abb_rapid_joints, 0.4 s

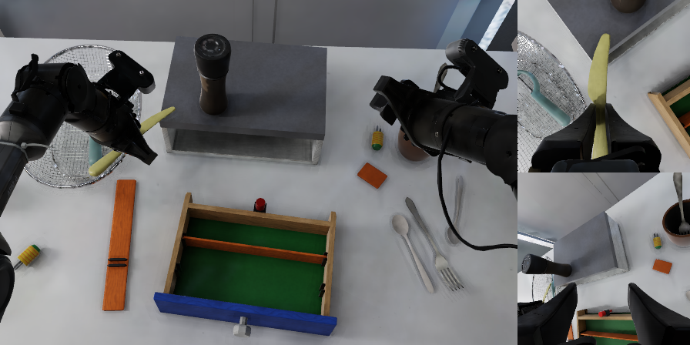R joints 10 89 -79 23 43 22, 424 -179 283, 65 33 -69, -20 -79 -58, 54. L joints -10 112 -94 -12 57 34, 459 199 147, 31 -19 -93, -64 -76 -5, 11. Camera 5 7 861, 49 -1 -87, 2 -100 3
T_ROB_R: MoveAbsJ [10.4,88.5,-79.2,22.9,42.5,22.5], vmax, fine, tool0;
T_ROB_R: g_MoveTo 54.1;
T_ROB_L: MoveAbsJ [-10.2,112.0,-93.5,-11.9,56.6,34.2], vmax, fine, tool0;
T_ROB_L: g_MoveTo 11.2;

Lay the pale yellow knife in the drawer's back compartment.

T_ROB_L: MoveAbsJ [-16.3,109.5,-89.0,-14.8,55.4,44.6], vmax, fine, tool0;
T_ROB_L: g_MoveTo 0.0;
